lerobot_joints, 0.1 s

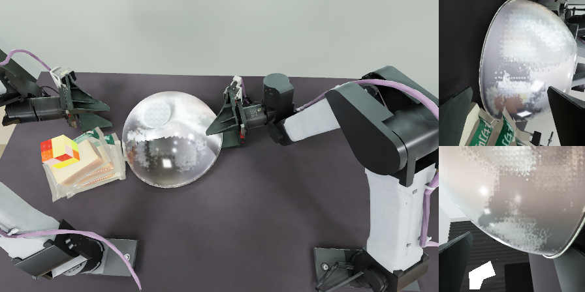R joints 28 133 61 54 -74 74, 286 37 68, -22 97 -8, -1 -9 -100, 87. L joints 30 125 78 -60 68 25, 345 334 71, 38 -85 -35, 1 -38 93, 87. Camera 55 0 561, 39 4 -92, 4 -100 -2
{"right_j1.pos": 28.1, "right_j2.pos": 132.8, "right_j3.pos": 61.4, "right_j4.pos": 53.8, "right_j5.pos": -73.9, "right_j6.pos": 74.4, "right_grip.pos": 100, "left_j1.pos": 30.2, "left_j2.pos": 124.8, "left_j3.pos": 78.5, "left_j4.pos": -59.6, "left_j5.pos": 68.4, "left_j6.pos": 25.1, "left_grip.pos": 100}

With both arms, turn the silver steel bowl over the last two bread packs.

{"right_j1.pos": 28.6, "right_j2.pos": 134.2, "right_j3.pos": 64.0, "right_j4.pos": 53.5, "right_j5.pos": -72.9, "right_j6.pos": 75.0, "right_grip.pos": 100, "left_j1.pos": 30.2, "left_j2.pos": 124.8, "left_j3.pos": 78.5, "left_j4.pos": -59.6, "left_j5.pos": 68.4, "left_j6.pos": 25.2, "left_grip.pos": 100}
